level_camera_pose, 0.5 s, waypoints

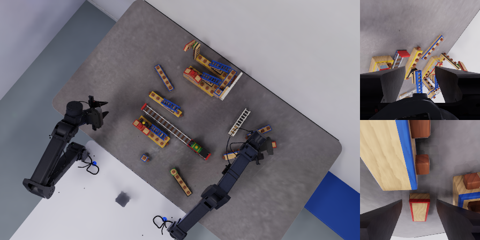R 393 1505 59, 50 86 7, -15 0 99, 52. L -357 1343 236, 60 66 45, 7 -61 79, 45. Camera 1526, -1 99 13, 100 1 0
R598876265550586507485500599052 L411836309560566545507439579045

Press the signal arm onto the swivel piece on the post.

R599877265550586507485500599000
